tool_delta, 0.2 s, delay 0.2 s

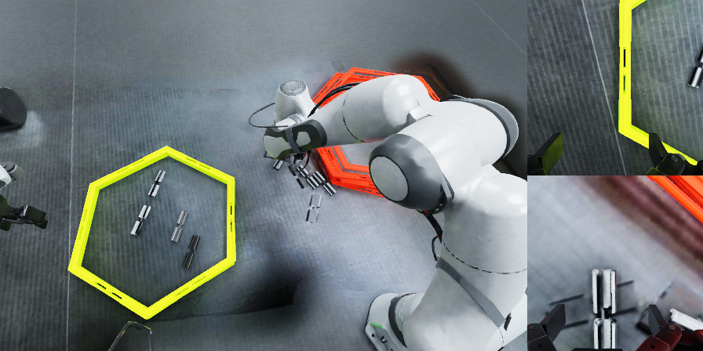R 75 911 550, 0 100 0, 87 0 -49, 88. L -606 720 224, 0 100 0, 100 0 5, 88. Camera 925, 0 89 46, 100 0 0

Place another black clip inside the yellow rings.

R498500497501499500460 L500500500500500500501
